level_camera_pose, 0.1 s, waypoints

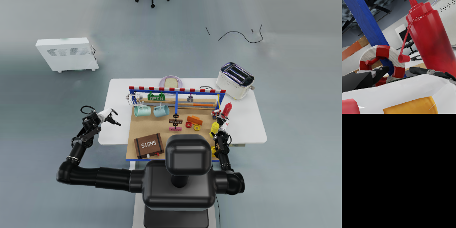R 366 1209 715, -22 -17 96, 84 47 28, 33, tips -44 117 188, -51 177 199, -51 123 149, -71 125 142, -93 128 136. L -325 1030 563, 73 68 2, -36 37 86, 89, tips -1 111 174, -4 221 177, 17 140 131, 32 150 122, 53 158 115. Camera 1299, 0 86 51, 100 0 0
R592802429478483596584547528033t500500500i500500500m500500500r500500500l500500500 L419757391573568502464537586089t500500500i500500500m500500500r500500500l500500500

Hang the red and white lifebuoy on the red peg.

R592802429478482596584547528040t500501500 L419758391573568502464537586093t500501500i501498501
